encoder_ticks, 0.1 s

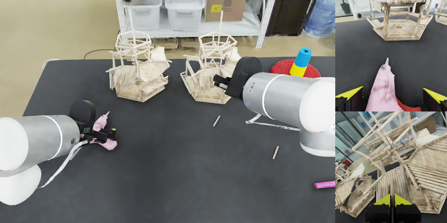R joints -28 -57 26 99 -155 63 122, 720 -95 118, 76 39 -51, 6 -84 -54, 3. L joints -12 -53 46 106 47 116 -10, 627 265 16, 66 -24 -71, -35 -94 0, 85. Camera 94 41 690, 67 2 -74, 0 -100 -2
1735,1395,2348,3177,285,2761,3441,3,1916,1445,2569,3251,2583,3366,1934,85

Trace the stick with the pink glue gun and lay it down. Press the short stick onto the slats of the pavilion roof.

1733,1394,2348,3175,282,2762,3442,0,1916,1445,2569,3251,2583,3366,1934,44
